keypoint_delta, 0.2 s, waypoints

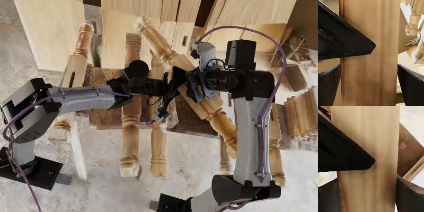R 244 557 327, -32 81 50, 80 -5 60, 67. L 217 565 346, 100 -4 -8, 4 100 3, 87. Camera 850, 19 90 40, 98 -21 0

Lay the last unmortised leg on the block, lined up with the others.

R500500500533496526468500477 L500500500498438498502562502
